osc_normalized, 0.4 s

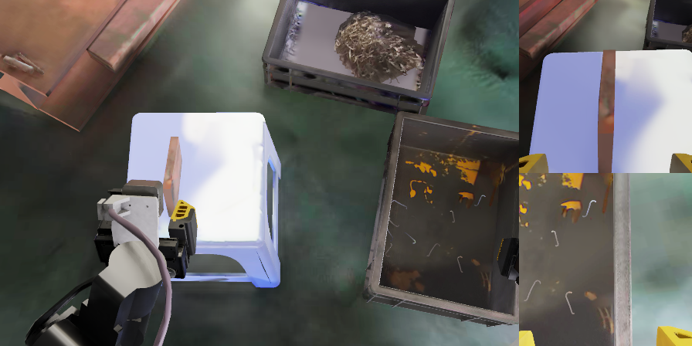R 202 -390 201, 53 -3 -85, -17 -98 -7, 56. L 223 159 373, 88 -7 -47, -6 -100 3, 56. Camera 9 5 1102, 34 3 -94, 1 -100 -3

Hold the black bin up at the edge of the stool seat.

done
